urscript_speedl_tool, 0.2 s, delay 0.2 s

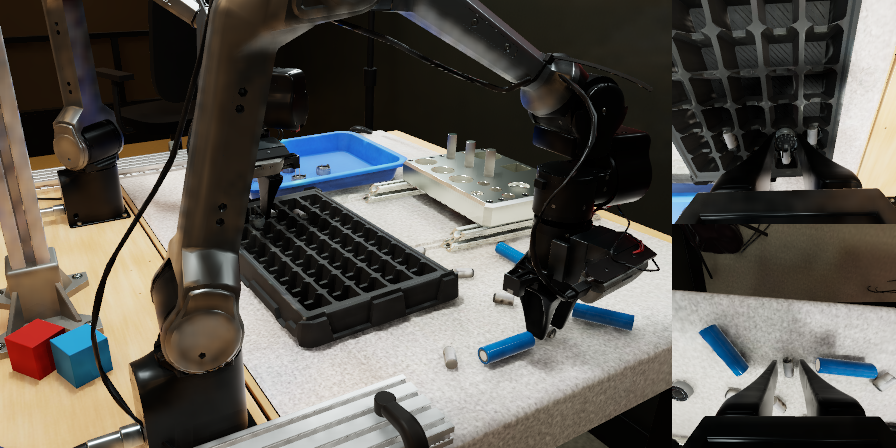R 232 359 556, 1 100 0, -81 1 -59, 26. L -121 337 816, 1 100 1, -88 1 -48, 27. Camera 375, 0 40 92, 100 0 0

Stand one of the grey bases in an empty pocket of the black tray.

speedl(in_tool([0.000, 0.000, 0.000, 0.00, 0.00, 0.00]), a=5) # right
rq_move(241) # right
speedl(in_tool([0.000, 0.000, 0.000, 0.00, 0.00, 0.00]), a=5) # left
rq_move(148) # left
